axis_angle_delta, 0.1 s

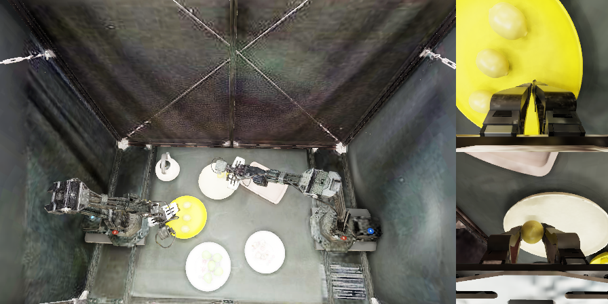R 241 9 63, 28 39 -88, -95 26 -19, 27. L 37 263 16, 6 -34 -94, -42 84 -34, 0. Camera -233 1 1252, 45 1 -89, 3 -100 0

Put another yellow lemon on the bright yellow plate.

right position: -0.2 -0.2 0.5; rotation: 0.71 -0.34 0.62 0.5; gripper: 0.0
left position: -0.2 1.1 -0.7; rotation: 1.00 0.02 0.00 2.4
